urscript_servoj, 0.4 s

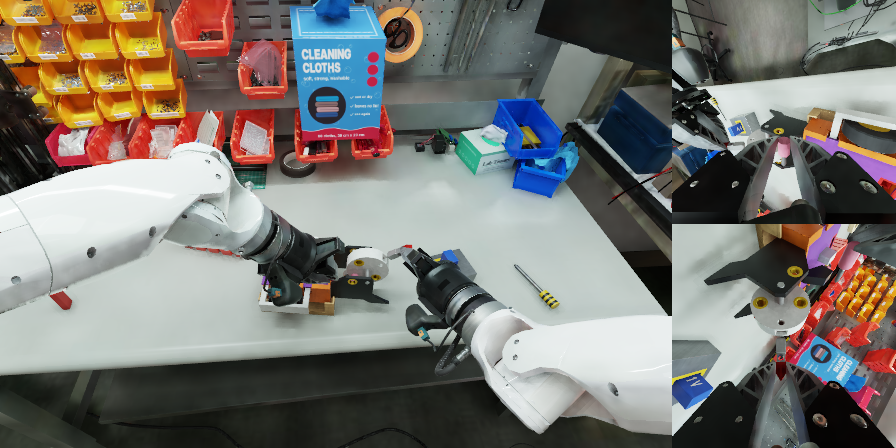R joints 60 -41 -85 -138 0 44 -13, 494 -162 148, 91 26 -33, 12 60 79, 11. L joints 137 57 -136 -95 0 -40 -22, 465 -15 141, 14 -52 -84, 17 85 -50, 13. Camera 96 17 658, 68 -8 -73, -12 -99 0
servoj([1.0536, -0.7164, -1.4772, -2.4171, -0.0031, 0.7677, -0.2258]) # right
rq_move(221) # right
servoj([2.3868, 1.0020, -2.3785, -1.6647, 0.0056, -0.7055, -0.3898]) # left
rq_move(215) # left

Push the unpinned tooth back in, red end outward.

servoj([1.0402, -0.7449, -1.4563, -2.4261, 0.0014, 0.7972, -0.2090]) # right
rq_move(255) # right
rq_move(255) # left
